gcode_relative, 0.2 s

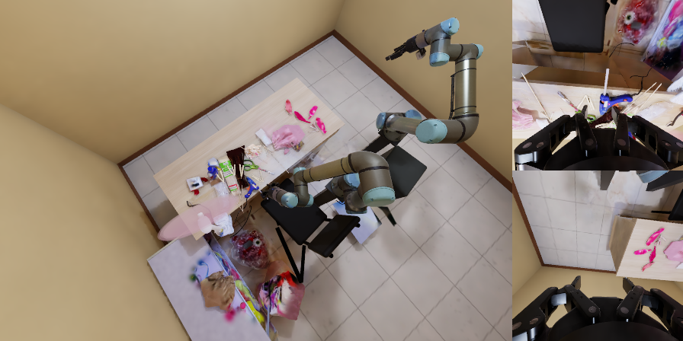R 374 -355 435, 49 0 -87, -1 100 0, 87. L 342 717 108, 56 2 -83, -2 100 1, 54. Camera 166 965 1449, 22 -21 -95, -69 -73 0

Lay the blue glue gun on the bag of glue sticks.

T2 G91 G1 X-3.2 Y9.9 Z-0.7 A-0.3 B-0.6 C1.0 S54.4
